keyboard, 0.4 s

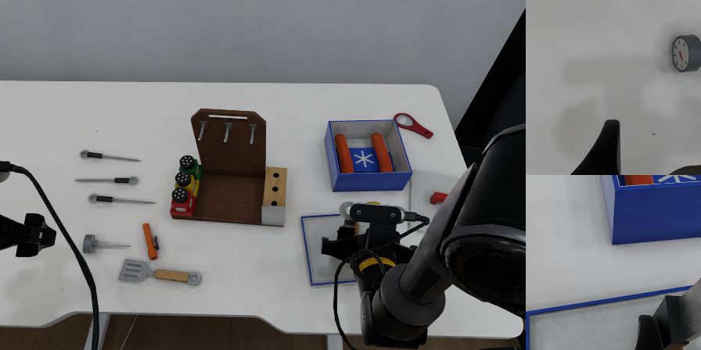R 170 555 267, 10 58 81, 99 -2 -11, 43. L -353 475 215, 2 94 34, 100 -1 -4, 80. Camera 634, 0 83 56, 100 0 0

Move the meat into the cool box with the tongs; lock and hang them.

R> f1 x2
